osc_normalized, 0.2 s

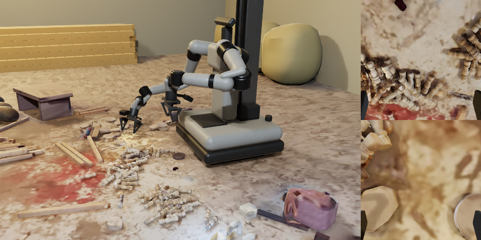R 509 -217 118, 38 31 -87, 65 -76 1, 89. L 364 189 323, 3 2 -100, -2 100 2, 90. Camera 833 1718 890, -30 -89 -34, -95 32 0

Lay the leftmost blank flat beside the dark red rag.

[0.124, -0.198, -0.052, -0.008, 0.000, -0.382, -1.00, 0.000, 0.000, 0.000, 0.000, 0.000, 0.000, -0.99]
